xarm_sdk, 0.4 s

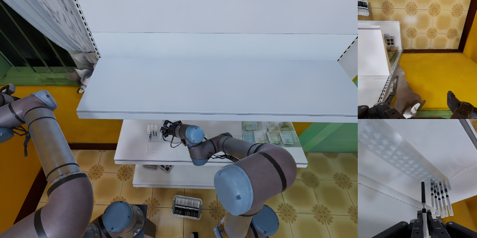R 471 130 739, 55 51 -67, -68 73 -1, 10. L 387 683 992, 48 1 -88, 1 100 2, 88. Camera -109 29 1656, 57 3 -82, 2 -100 -2
right.set_servo_cartesian([470.7, 130.4, 739.0, -179.4, 48.0, -136.3])
right.set_gripper_position(97)
left.set_servo_cartesian([387.1, 682.8, 991.7, 178.9, 28.5, 179.0])
left.set_gripper_position(850)

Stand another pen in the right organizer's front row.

right.set_servo_cartesian([435.2, -24.8, 727.8, -180.9, 47.7, -128.5])
right.set_gripper_position(0)
left.set_servo_cartesian([387.1, 682.8, 991.8, 178.9, 28.5, 179.0])
